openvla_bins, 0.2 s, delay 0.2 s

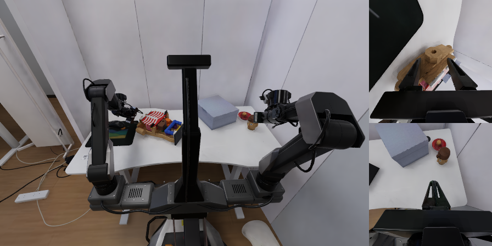R 372 -19 771, 6 5 100, 100 6 -6, 0. L -299 -35 1034, 44 22 87, 31 -95 8, 60. Camera 673, 0 -80 -61

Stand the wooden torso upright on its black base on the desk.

128 128 128 128 128 128 0 131 130 134 128 128 128 170
